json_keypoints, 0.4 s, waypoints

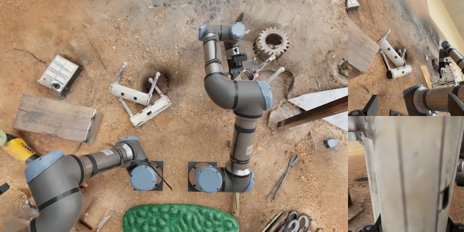R 479 -343 170, -94 -22 -26, -23 97 0, 72. L -14 602 478, 69 -56 -47, 4 -61 79, 88. Camera 80 3 1257, 21 1 -98, 2 -100 -1
{"right": {"points": [591.8, -316.7, 201.3, 489.7, -388.0, 169.7, 468.5, -298.9, 169.8]}, "left": {"points": [-96.7, 668.4, 533.6, -11.9, 568.9, 520.1, -16.6, 634.5, 435.0]}}

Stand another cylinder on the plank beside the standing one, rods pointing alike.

{"right": {"points": [591.8, -316.8, 197.4, 485.1, -368.7, 165.7, 473.2, -318.3, 165.8]}, "left": {"points": [-96.9, 668.6, 533.5, -12.0, 569.1, 520.2, -16.7, 634.7, 435.0]}}
